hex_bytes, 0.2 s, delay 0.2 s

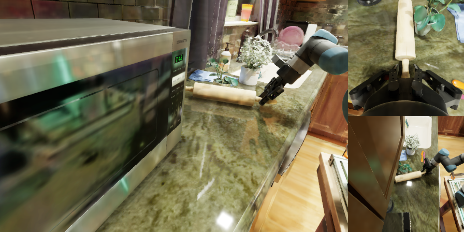R 384 313 808, -48 87 13, 26 0 97, 43. Camera 350, 3 46 89, 100 -7 0

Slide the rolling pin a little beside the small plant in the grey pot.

8397FF76F800800800009
